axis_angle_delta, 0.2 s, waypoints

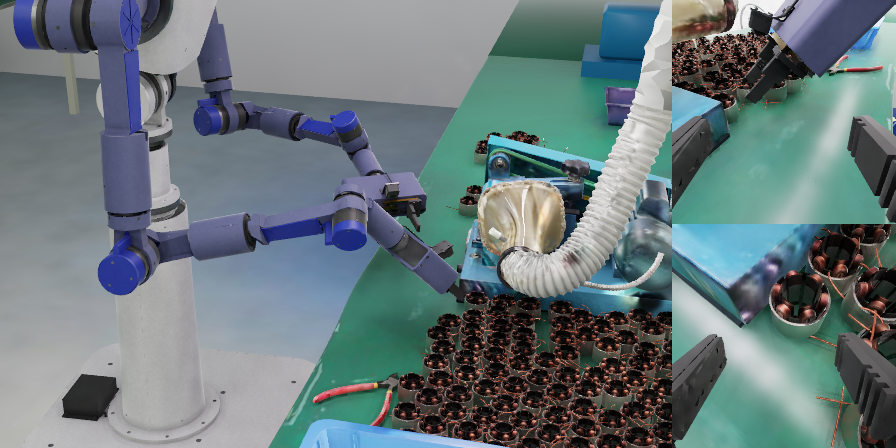R 601 -215 62, 56 42 -71, 59 -80 0, 51. L 498 -86 111, 41 -89 -20, -91 -42 0, 60. Base. Camera 669 -1733 842, -16 90 -40, 98 17 0

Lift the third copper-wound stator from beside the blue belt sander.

right position: 0.8 -0.2 -0.5; rotation: -0.13 -0.31 -0.94 1.2; gripper: 4.4
left rotation: 0.90 -0.09 -0.42 0.1; gripper: 6.0
base: 0.0 0.0 0.0
